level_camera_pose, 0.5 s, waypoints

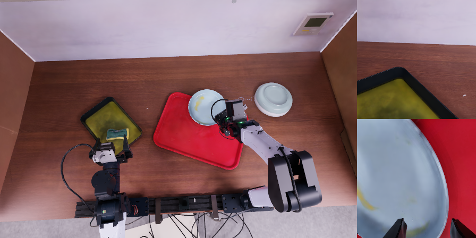R 186 844 332, -19 86 48, 51 50 -70, 29. L -254 725 206, -14 10 99, 99 1 14, 96. Camera 908, 0 93 37, 100 0 0
R547711333481586548551550430029 L436681301486510599599501514096

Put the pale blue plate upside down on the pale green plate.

R546720333482587547552549430021
